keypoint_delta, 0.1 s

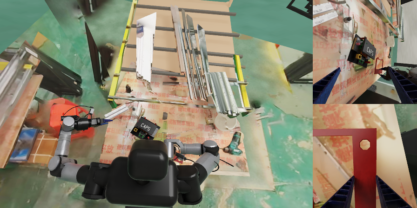R 144 1338 154, 24 97 -7, -36 2 -93, 45. L -344 1159 386, 80 52 31, 56 -83 -7, 103. Camera 1379, 1 91 42, 100 -1 0

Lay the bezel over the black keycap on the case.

R494487514485503489488502515 L524494502482531499514475500
